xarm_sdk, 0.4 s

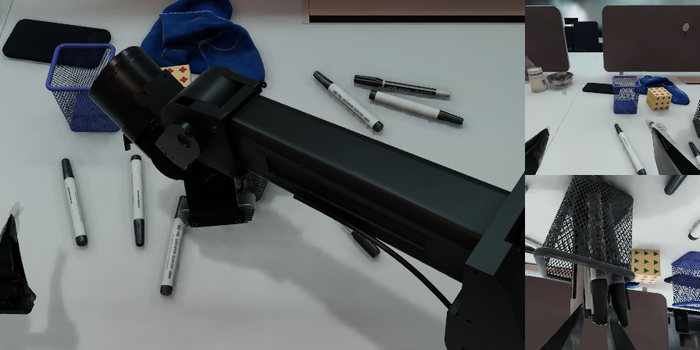R 397 53 134, 68 -6 -73, -3 99 -11, 22. L 247 291 159, 100 -3 -1, -3 -100 1, 88. Camera -24 -16 687, 53 3 -85, 1 -100 -2
right.set_servo_cartesian([397.4, 52.8, 133.6, -171.2, 42.6, -172.4])
right.set_gripper_position(215)
left.set_servo_cartesian([247.0, 291.4, 159.3, 146.1, -89.1, 32.3])
left.set_gripper_position(850)

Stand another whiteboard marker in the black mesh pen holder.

right.set_servo_cartesian([393.1, 53.8, 168.2, -173.1, 42.8, -173.9])
right.set_gripper_position(210)
left.set_servo_cartesian([247.0, 291.4, 159.3, 147.1, -89.1, 31.4])
